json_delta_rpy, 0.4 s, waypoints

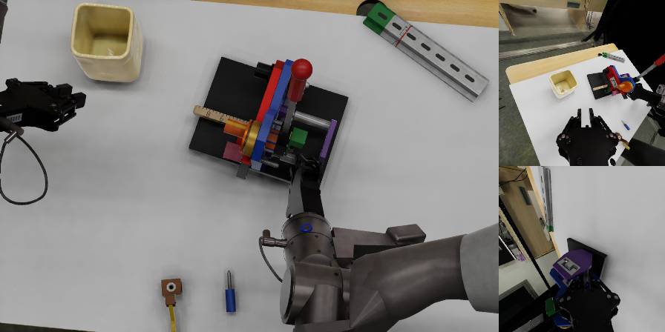R 368 -52 66, 71 11 -69, -70 17 -69, 12. L 403 242 172, 45 -55 -70, -46 -82 34, 18. Camera 149 -7 1087, 20 2 -98, 10 -99 0

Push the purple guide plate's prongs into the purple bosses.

{"right": {"position": {"x": 1.1, "y": 5.2, "z": 0.1}, "rotation": {"roll": 0.0, "pitch": -0.1, "yaw": -0.1}, "grip": 0.00}, "left": {"position": {"x": 0.0, "y": -0.1, "z": 0.0}, "rotation": {"roll": -0.1, "pitch": 0.0, "yaw": 0.0}, "grip": 0.28}}
